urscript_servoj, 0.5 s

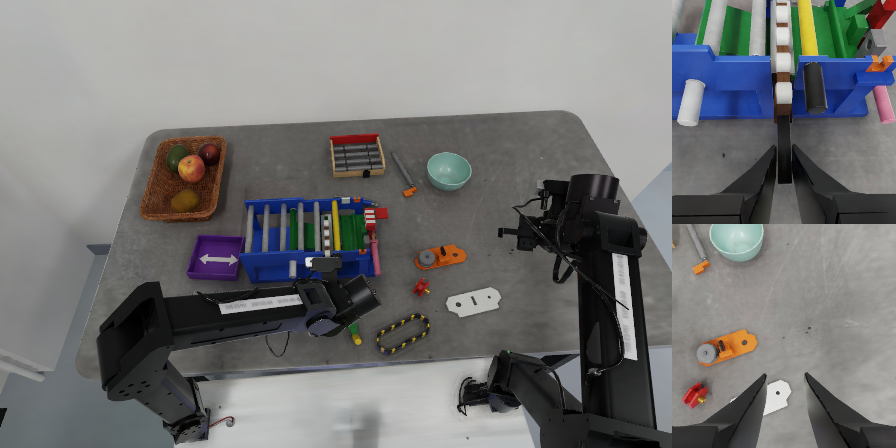R joints -20 55 64 -63 -8 -6, 237 -375 233, 54 -11 -83, -20 -98 0, 29. L joints -70 94 60 -34 -38 -60, 227 19 104, 68 -4 -74, -4 -100 1, 10. Camera -134 23 865, 57 -4 -82, -8 -100 -1
servoj([-0.3577, 0.9601, 1.1167, -1.0974, -0.1342, -0.1018]) # right
rq_move(171) # right
servoj([-1.2148, 1.6427, 1.0439, -0.5992, -0.6693, -1.0457]) # left
rq_move(226) # left

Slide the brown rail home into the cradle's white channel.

rq_move(172) # right
servoj([-1.1993, 1.6482, 1.0512, -0.5921, -0.6604, -1.0327]) # left
rq_move(255) # left
